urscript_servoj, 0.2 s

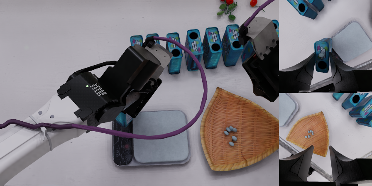R joints 9 86 82 -63 -16 -34, 306 -221 200, 32 34 -89, 74 -68 1, 43. L joints -46 89 74 -42 -14 -2, 287 72 167, 54 -21 -81, -57 -80 -18, 38. Camera 1 13 855, 39 5 -92, 4 -100 -4
servoj([0.1655, 1.4971, 1.4340, -1.1056, -0.2831, -0.5884]) # right
rq_move(131) # right
servoj([-0.7994, 1.5532, 1.2985, -0.7384, -0.2371, -0.0436]) # left
rq_move(145) # left

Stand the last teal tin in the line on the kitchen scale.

servoj([0.1654, 1.4919, 1.4130, -1.1114, -0.2912, -0.5876]) # right
rq_move(130) # right
servoj([-1.0277, 1.6846, 1.4954, -0.9751, -0.5951, -0.6123]) # left
rq_move(176) # left
